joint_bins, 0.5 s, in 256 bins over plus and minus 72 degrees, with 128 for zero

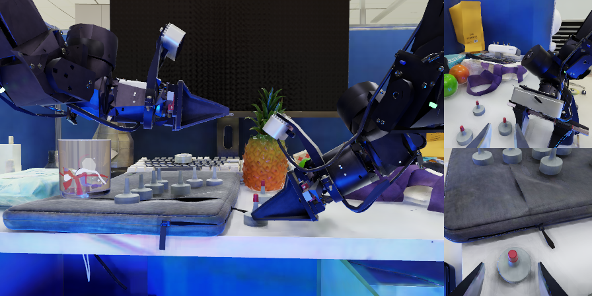R joints 15 117 56 16 -48 -37, 397 -72 19, 28 83 -49, 95 -32 -1, 48. L joints -21 119 67 42 58 9, 422 -13 153, 19 -98 -8, -98 -19 2, 22. Camera -25 -14 116, 100 -1 -3, -1 -100 0

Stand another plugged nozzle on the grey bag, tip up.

129 132 129 132 128 128 18 128 128 128 128 128 128 65
